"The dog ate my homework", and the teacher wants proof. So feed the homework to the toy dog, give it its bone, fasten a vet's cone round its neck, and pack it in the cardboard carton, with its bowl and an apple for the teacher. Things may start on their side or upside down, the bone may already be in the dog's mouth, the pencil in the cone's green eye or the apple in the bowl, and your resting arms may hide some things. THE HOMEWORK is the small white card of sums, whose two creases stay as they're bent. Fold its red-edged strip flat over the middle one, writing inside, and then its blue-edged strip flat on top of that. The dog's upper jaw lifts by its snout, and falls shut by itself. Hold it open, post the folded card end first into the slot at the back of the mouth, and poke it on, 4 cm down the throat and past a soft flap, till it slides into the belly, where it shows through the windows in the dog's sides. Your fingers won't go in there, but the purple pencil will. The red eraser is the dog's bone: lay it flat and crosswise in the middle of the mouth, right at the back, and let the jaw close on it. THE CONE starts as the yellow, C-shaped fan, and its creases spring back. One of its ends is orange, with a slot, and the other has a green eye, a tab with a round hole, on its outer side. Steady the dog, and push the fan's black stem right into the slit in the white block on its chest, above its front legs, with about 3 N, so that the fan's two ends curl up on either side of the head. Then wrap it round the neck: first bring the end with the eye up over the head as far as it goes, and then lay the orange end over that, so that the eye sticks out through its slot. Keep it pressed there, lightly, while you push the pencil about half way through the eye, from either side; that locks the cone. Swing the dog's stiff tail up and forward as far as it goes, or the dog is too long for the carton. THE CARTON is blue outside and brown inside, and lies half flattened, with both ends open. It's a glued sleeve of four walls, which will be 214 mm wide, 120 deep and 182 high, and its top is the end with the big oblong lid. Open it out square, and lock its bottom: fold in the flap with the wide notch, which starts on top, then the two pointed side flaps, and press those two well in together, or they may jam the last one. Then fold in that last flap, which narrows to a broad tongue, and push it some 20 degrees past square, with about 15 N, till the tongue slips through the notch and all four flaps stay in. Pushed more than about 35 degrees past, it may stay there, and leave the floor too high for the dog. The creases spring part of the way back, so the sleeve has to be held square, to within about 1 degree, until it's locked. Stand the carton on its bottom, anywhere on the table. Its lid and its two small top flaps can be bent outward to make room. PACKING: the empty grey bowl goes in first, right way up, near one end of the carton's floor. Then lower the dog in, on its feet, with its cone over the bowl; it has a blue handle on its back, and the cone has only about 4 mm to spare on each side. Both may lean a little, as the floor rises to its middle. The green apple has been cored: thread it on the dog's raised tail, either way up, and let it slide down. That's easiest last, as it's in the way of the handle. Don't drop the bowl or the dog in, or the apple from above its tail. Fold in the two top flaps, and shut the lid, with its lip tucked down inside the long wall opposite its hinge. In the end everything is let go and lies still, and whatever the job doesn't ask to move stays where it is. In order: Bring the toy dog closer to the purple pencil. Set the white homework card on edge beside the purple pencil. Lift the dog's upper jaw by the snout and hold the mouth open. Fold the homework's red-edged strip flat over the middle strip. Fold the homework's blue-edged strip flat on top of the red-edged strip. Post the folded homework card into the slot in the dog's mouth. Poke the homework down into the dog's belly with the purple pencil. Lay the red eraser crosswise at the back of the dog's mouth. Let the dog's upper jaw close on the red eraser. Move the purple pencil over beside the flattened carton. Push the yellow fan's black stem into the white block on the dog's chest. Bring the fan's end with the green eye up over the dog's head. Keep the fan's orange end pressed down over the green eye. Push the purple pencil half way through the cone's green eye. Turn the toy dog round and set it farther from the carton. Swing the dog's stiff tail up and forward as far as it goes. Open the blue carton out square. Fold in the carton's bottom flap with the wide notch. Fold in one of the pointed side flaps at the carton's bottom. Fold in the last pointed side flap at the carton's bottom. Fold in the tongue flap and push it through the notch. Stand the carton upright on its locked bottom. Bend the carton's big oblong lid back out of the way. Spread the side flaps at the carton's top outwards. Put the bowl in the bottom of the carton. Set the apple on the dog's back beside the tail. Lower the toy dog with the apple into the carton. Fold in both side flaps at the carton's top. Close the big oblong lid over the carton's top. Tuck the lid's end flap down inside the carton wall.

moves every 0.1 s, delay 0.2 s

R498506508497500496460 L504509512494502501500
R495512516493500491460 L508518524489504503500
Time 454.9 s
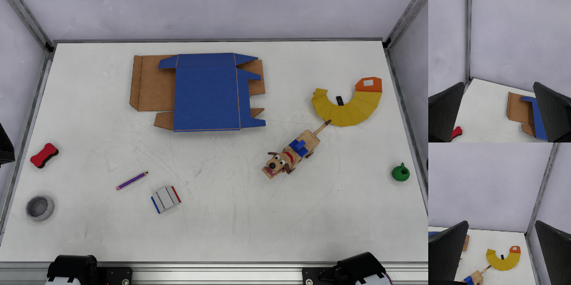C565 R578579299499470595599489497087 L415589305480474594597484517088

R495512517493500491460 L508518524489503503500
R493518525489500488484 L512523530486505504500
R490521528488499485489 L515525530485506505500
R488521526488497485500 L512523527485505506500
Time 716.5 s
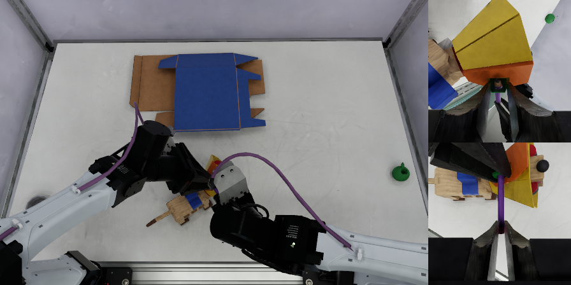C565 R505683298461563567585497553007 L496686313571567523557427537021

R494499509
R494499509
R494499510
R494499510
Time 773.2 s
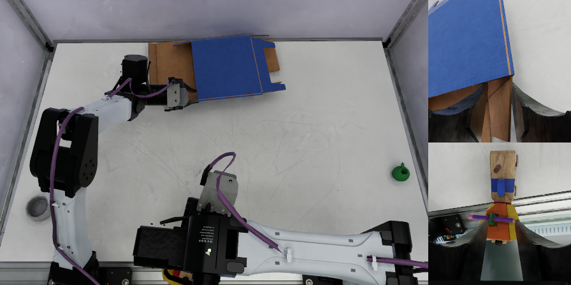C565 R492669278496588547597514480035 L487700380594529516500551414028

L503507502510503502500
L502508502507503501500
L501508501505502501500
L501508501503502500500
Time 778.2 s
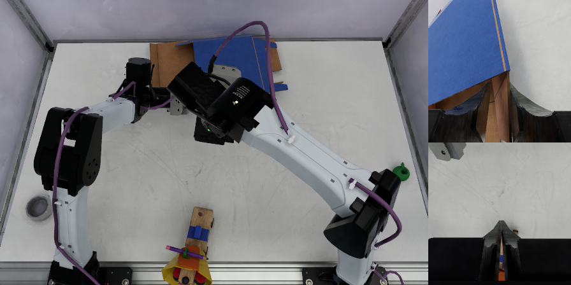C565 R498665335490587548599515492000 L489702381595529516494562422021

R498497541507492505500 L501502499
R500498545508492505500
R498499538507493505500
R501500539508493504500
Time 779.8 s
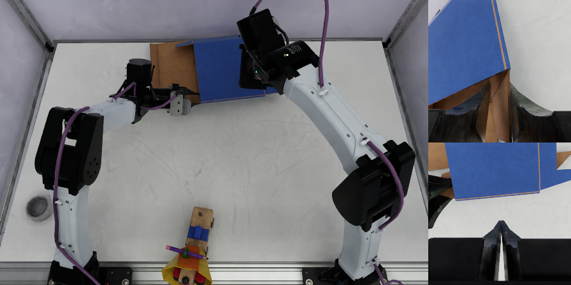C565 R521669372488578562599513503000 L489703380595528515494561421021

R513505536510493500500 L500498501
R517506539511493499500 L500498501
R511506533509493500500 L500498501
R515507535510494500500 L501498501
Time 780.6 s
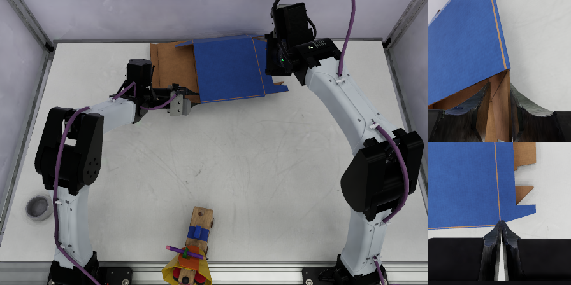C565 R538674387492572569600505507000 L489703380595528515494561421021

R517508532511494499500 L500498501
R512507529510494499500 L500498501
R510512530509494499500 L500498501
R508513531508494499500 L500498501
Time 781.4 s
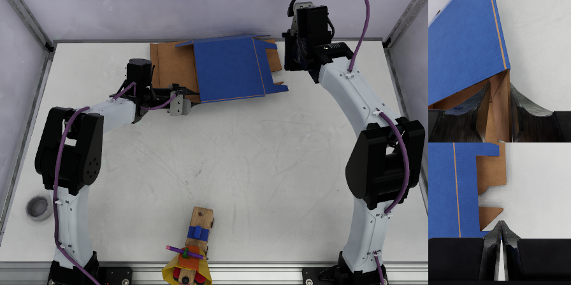C565 R552682398495568573600498509000 L489702380595528515494561421021

R490505522504496502500
R490498522506496503500
R490494520506496503500
R491494519505496503500
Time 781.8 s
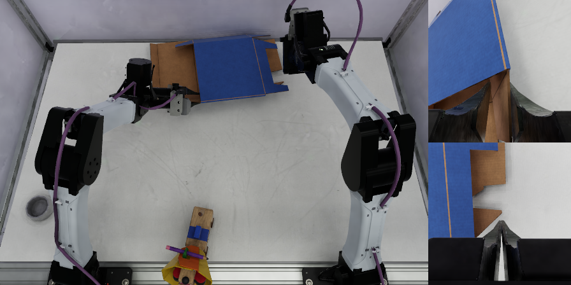C565 R552689400495571571599497510000 L489702380595528514494561421021

R490496519505496503500
R490499518504496503500
R490501514503496503500
R491498513504496503500
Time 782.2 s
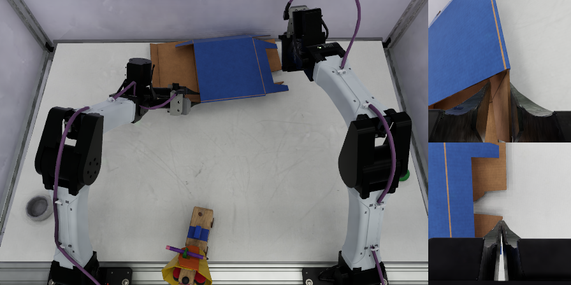C565 R552689402495570571599497510000 L489702380595528514494561421021

R491495512504497503500
R491493512505497503500
R491493512505497503500
R492492512505497503500
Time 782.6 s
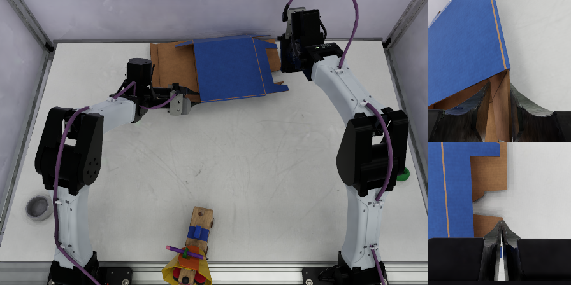C565 R551691403495571570599497511000 L489702380595528514494561421021

R493493512505497503500
R493492512505497503500
R492492512505497503500
R491492512505497503500
R492492512505497503500
R492493512505497503500
R492493512505497503500
R492493512505497503500
R492492512505497503500
R492493512505497503500
R493493512505497503500
R493493511504497502500
R493493511504497502500
R493493511504497502500
R494494509504498502500
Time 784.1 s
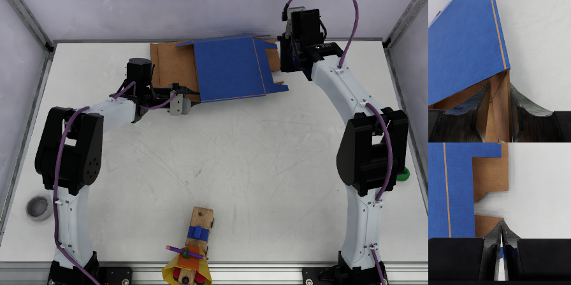C565 R551691403494570571599497511000 L489702380595528514494561421021

R495496508504498502500
R494496508503498502500
R495496508503498502500
R495496508503498502500
R495496508503498502500
R493503509503498502500
R491511509502498502500
R490518510
R490521509501499502500
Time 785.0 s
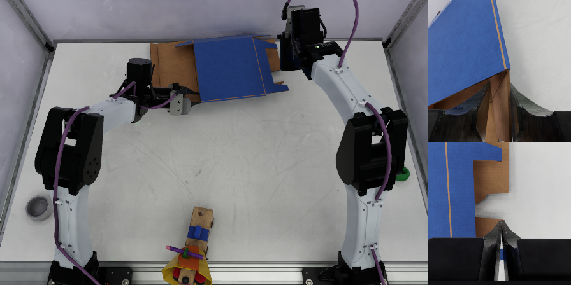C565 R551691404494570571599497512000 L489702380595528514494561421021

R489522509501500502500
R488523507500500502500
R486522506
R483519506500500502500
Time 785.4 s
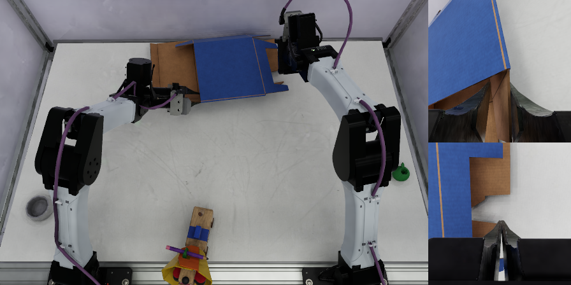C565 R550697405494571570599497512000 L489702381595528515494561421021

R480512505
R478507504
R479500505503500502500
R480495506504501502500
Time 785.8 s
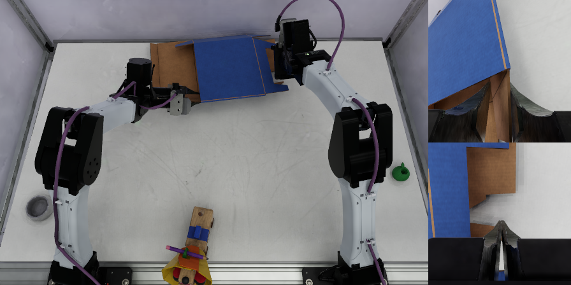C565 R549704405494574567599498512000 L489702381595528515494561421021

R482494507505501502500
R483494507504501502500
R482495506504501502500
R479495506504501502500
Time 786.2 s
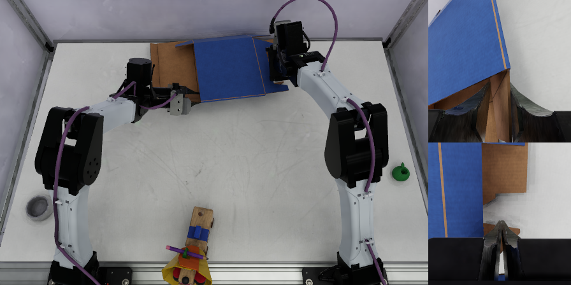C565 R545705405493574567599498513000 L489702381595528515494561421021

R480496505504500502500
R480497505503500503500
R481497504503499503500
R481497504503499504500
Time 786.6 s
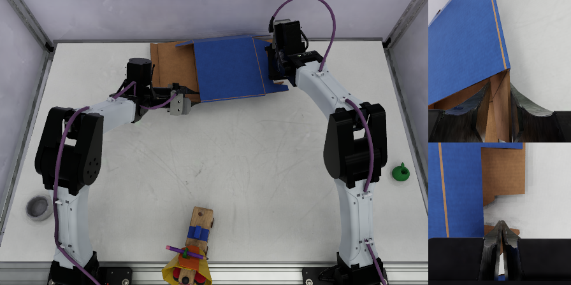C565 R545704405496573568599496511000 L489702381595529515494561421021

R481498503503499503500
R481498503503499503500
R481498503503499503500
R481498503502499504500
R481498503502499504500
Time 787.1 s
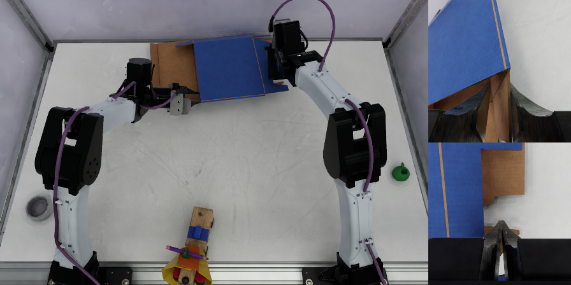C565 R545704405496573568599496510000 L489702381595529515494561421021

R481498503502498504500
R482498503502498504500
R482499503502498504500
R482499503502498504500
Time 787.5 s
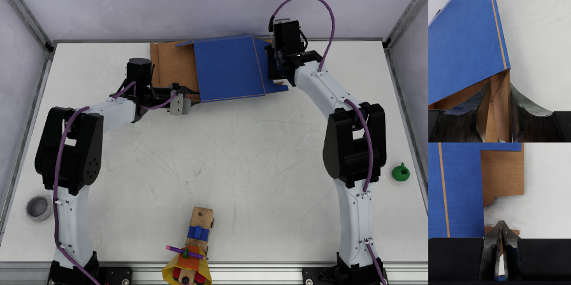C565 R545704405497573568599496509000 L489702381595529515494561421021

R482499503502498504500
R482499503502498504500
R482499503502498504500
R483499503502498503500
R485498502502498503500
R491497501
R499496501 L500500498
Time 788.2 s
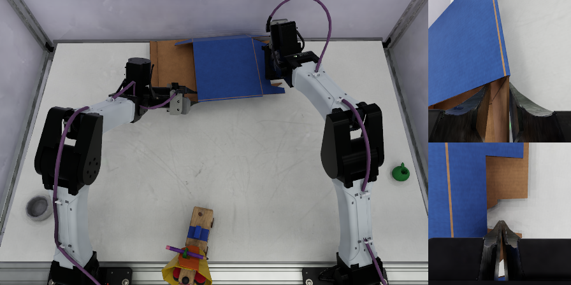C565 R542704406495572569599497510000 L489702381595528516494562421021

R503497502 L500501498
R503497501 L500501498
R503497501 L501500498
R503497501 L500501498
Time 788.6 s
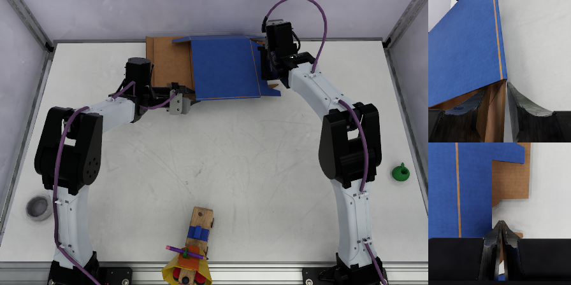C565 R540704406494572569599498511000 L489702381595528516495562422021

R503497501 L500501498
R507496501 L500501498
R510495501 L501501498
R512494501 L500500498
R513493501 L500501498
R516492501 L500501498
R519492500 L500501498
R521491500 L500501498
R522490500 L500501498
